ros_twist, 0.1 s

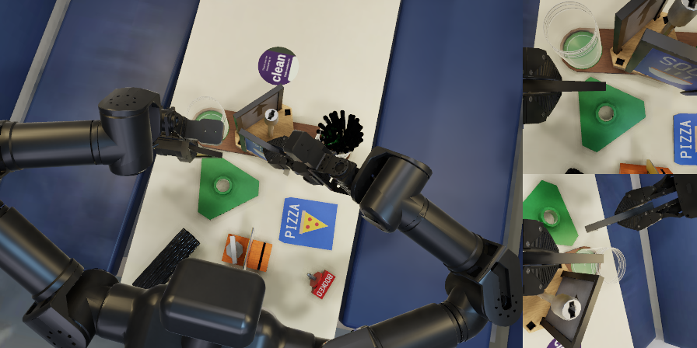R 400 -34 246, 22 66 -72, 95 -31 0, 14. L 367 155 221, 8 -7 -99, -99 -8 -8, 14. Camera 166 -68 1259, 17 4 -98, 22 -98 -1

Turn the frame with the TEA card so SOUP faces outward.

right_twist: {linear: {x: 0.035, y: 0.030, z: -0.016}, angular: {x: -0.01, y: 0.03, z: 0.26}}
right_gripper: {position: 0.000}
left_twist: {linear: {x: 0.000, y: 0.000, z: 0.000}, angular: {x: 0.00, y: 0.00, z: 0.00}}
left_gripper: {position: 0.000}
